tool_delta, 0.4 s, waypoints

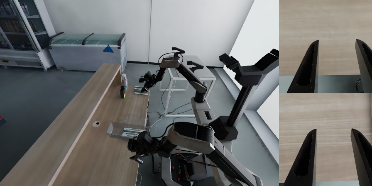R 23 757 978, -64 76 10, 18 3 98, 30. L -42 728 340, -70 70 12, 17 0 99, 33. Camera 864, 0 62 78, 100 0 0

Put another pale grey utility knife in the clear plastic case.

R497547506499500500505 L500500500500500500501
